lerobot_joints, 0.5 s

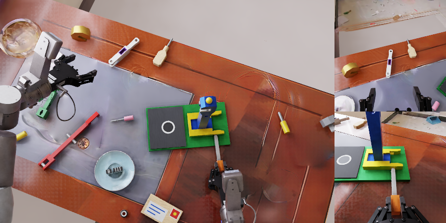R joints -27 23 -18 -109 7 15 1, 371 -118 33, 78 38 -50, 43 -90 0, 16. L joints 7 19 -20 -117 2 55 -42, 467 328 180, 78 -25 -58, -28 -96 3, 70. Camera 149 -37 1093, 29 11 -95, 35 -94 0
{"right_j1.pos": -26.9, "right_j2.pos": 22.9, "right_j3.pos": -17.7, "right_j4.pos": -108.9, "right_j5.pos": 7.0, "right_j6.pos": 14.9, "right_j7.pos": 1.4, "right_grip.pos": 22, "left_j1.pos": 7.5, "left_j2.pos": 19.0, "left_j3.pos": -19.5, "left_j4.pos": -116.9, "left_j5.pos": 2.4, "left_j6.pos": 55.0, "left_j7.pos": -42.4, "left_grip.pos": 100}

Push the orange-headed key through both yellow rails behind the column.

{"right_j1.pos": -24.6, "right_j2.pos": 22.0, "right_j3.pos": -18.5, "right_j4.pos": -107.6, "right_j5.pos": 6.8, "right_j6.pos": 16.0, "right_j7.pos": 1.5, "right_grip.pos": 1, "left_j1.pos": 7.5, "left_j2.pos": 19.0, "left_j3.pos": -19.5, "left_j4.pos": -116.9, "left_j5.pos": 2.4, "left_j6.pos": 55.0, "left_j7.pos": -42.4, "left_grip.pos": 100}
